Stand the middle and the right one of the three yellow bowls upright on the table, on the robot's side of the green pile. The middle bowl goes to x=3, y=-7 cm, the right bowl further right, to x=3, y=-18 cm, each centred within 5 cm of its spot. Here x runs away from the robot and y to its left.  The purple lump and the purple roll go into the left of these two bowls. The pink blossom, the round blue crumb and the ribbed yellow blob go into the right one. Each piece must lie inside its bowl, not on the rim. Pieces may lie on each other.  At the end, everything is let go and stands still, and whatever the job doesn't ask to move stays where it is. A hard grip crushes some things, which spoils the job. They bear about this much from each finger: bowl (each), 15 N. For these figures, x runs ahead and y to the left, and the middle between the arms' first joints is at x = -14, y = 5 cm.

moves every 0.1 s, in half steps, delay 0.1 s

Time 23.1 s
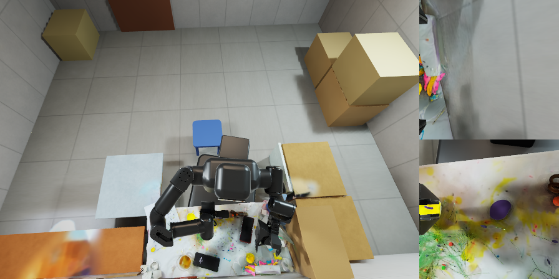C564 R500863278501600501506501400015e436776258 L580824220485556419402500518105e601819333

R564492493498442500523
R558498498498444500506
R550500499498446500500e594434458
R546502499498446500500e593422464
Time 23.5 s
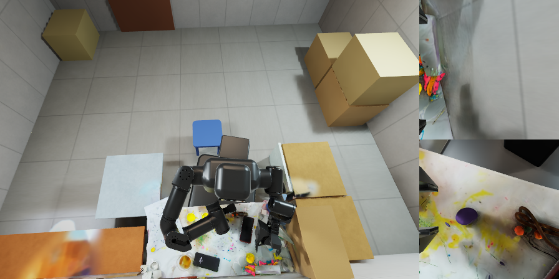C564 R513862277501600501544500410042e454770248 L580824220485556419402500518105e601819333

R529502491496456502500
R519502494498468502500
R510502497498484502500
Re506500499
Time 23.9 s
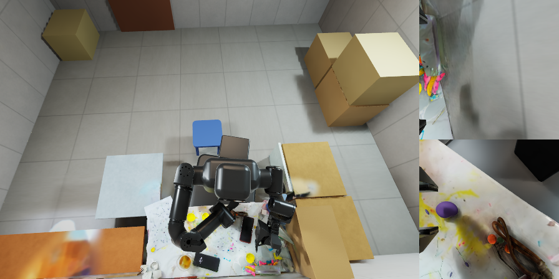C564 R520862277501600501567500425042e467760244 L580824220485556419402500518105e601819333

Re496508500
hold
R498500504
hold
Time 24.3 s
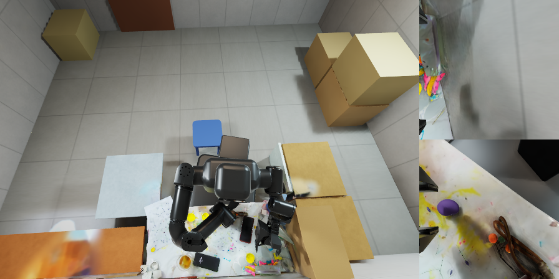C564 R519862276500600500567500426042e469760244 L580824220485556419402500518105e601819333

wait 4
R505516506
R507532509
R505542508
R503542506e497544510
R500536504e491542511
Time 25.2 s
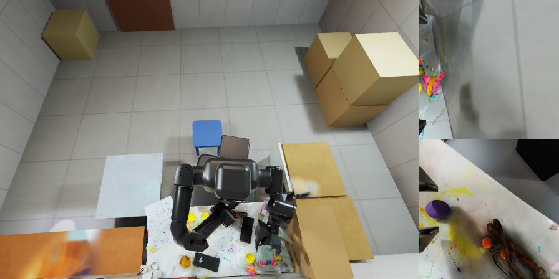C564 R521868277500600500568499426042e470764245 L580824220485556419402500518105e601819333

R497534508
R496520502502500500494
R498508500500500500494
R498502496498500500488
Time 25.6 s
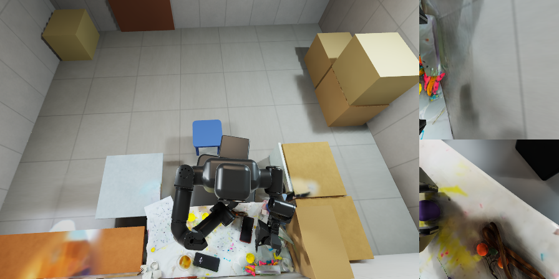C564 R521873278501600500568500426039e469769246 L580824220485556419402500518105e601819333

R500500496500500500488
R500500498500500500488
R500500496498500502488
R500500496498500502488
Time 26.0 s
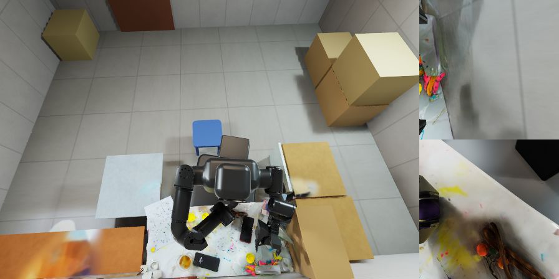C564 R521873278500600500568500426024e469769246 L580824220485556419402500518105e601819333

R502500500500500500488
R500500500500500500490
R500500500500500500494
R500500500500500500494
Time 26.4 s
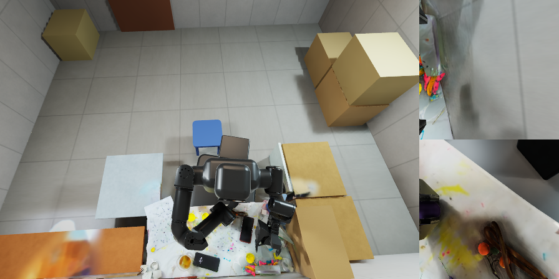C564 R521873278500600500568500426019e469769246 L580824220485556419402500518105e601819333

R500480500500500500494
R500460500500500500504
R502446500e481486496
R504442498e481486496
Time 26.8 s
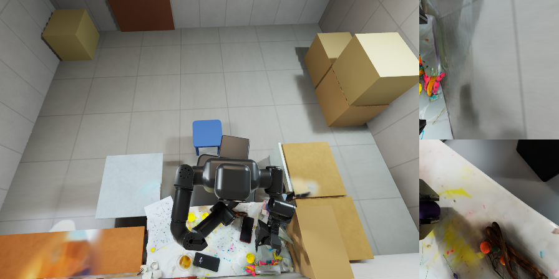C564 R520868278499600500568500426019e468768246 L580824220485556419402500518105e601819333

R504464500
R504486500
hold
hold
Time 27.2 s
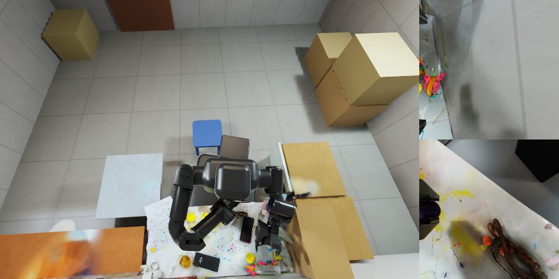C564 R521863278500600500568500426019e465767246 L580824220485556419402500518105e601819333

hold
R484498500500510500500
R466496500500518500500
R440498504502532500500
R422496506502544500500
R412498509504550500500
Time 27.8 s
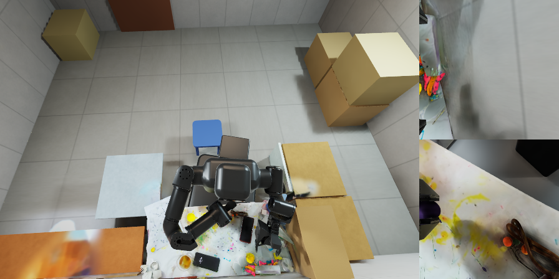C564 R511862277500600498555499416019e455771249 L580824220485556419402500518105e601819333

R413498511504552498500e382524559
R430508507502542498500e412500544
R450518499502532500500
R470528501502516500500
